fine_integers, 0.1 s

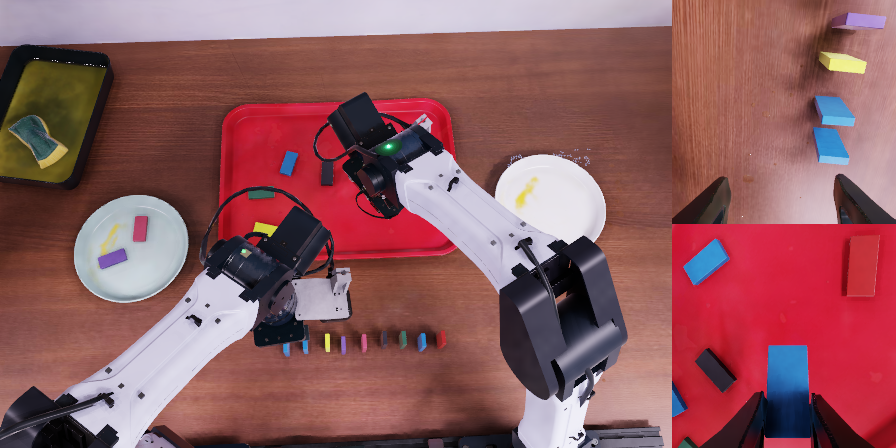R 406 -53 103, 36 -4 -93, -73 -63 -26, 19. L 205 91 95, 4 -7 -100, -99 -11 -4, 50. Camera 27 28 902, 36 -1 -93, -4 -100 0
40557,-5327,10315,-26816,12782,-5296,1928,20477,9080,9471,23167,-20808,1283,5045

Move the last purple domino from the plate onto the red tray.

40558,-5326,10323,-26802,12777,-5309,1251,21511,12634,10547,22759,-20618,2075,4584
